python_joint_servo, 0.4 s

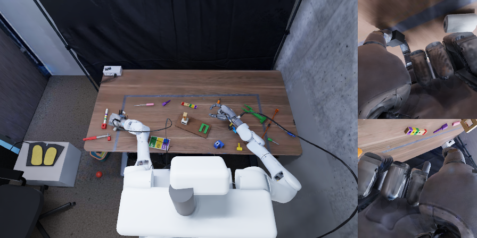R joints -64 -53 -18 -103 5 10 -2, 533 -145 149, 19 83 -52, -97 24 2, 33, tips -53 -144 239, -49 -185 239, -25 -147 137, -3 -149 133, 15 -155 126. L joints 46 2 -8 -81 56 56 5, 584 509 10, 38 5 -92, -6 100 3, 17, tips -68 154 225, -69 180 226, -35 153 129, -16 156 127, 5 164 120. Camera -160 41 1321, 48 2 -88, -1 -100 -2
right.servo_j([-1.124, -0.922, -0.318, -1.806, 0.089, 0.171, -0.027])
right.gripper.move(0.033)
right.move_thumb(-0.053, -0.144, 0.239)
right.move_index(-0.049, -0.185, 0.239)
right.move_middle(-0.025, -0.147, 0.137)
right.move_ring(-0.003, -0.149, 0.133)
right.move_little(0.015, -0.155, 0.126)
left.servo_j([0.800, 0.035, -0.132, -1.418, 0.975, 0.978, 0.090])
left.gripper.move(0.017)
left.move_thumb(-0.068, 0.154, 0.225)
left.move_index(-0.069, 0.180, 0.226)
left.move_middle(-0.035, 0.153, 0.129)
left.move_ring(-0.016, 0.156, 0.127)
left.move_little(0.005, 0.164, 0.120)

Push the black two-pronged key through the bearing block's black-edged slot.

right.gripper.move(0.036)
right.move_thumb(-0.052, -0.145, 0.239)
right.move_index(-0.049, -0.184, 0.239)
left.servo_j([0.853, 0.079, -0.066, -1.571, 1.035, 1.036, -0.058])
left.gripper.move(0.000)
